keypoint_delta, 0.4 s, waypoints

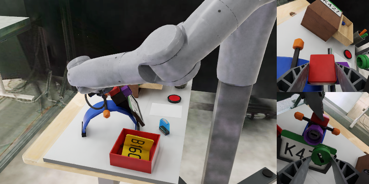R 10 473 935, -71 70 -5, -37 -31 88, 32. L -99 492 887, 23 61 76, 85 -50 14, 42. Camera 680, 0 49 87, 100 0 0

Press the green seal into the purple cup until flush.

R478509471485486527512510473 L500500500464521494536479506
